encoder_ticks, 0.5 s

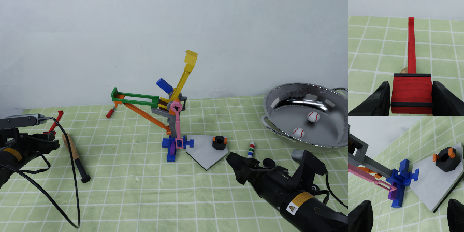R joints 46 85 -12 25 -50 38, 276 -113 129, 84 42 -35, 6 -71 -70, 60. L joints 26 99 -34 37 -35 -23, 401 404 107, 87 5 -49, 6 -100 1, 33. Camera 13 14 547, 71 4 -70, 0 -100 -7
2574,3013,1913,2333,1480,2483,60,2340,3176,1657,2473,1645,1781,33

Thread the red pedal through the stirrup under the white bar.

2574,3013,1913,2333,1480,2484,60,2195,3051,1699,2455,1792,1706,0
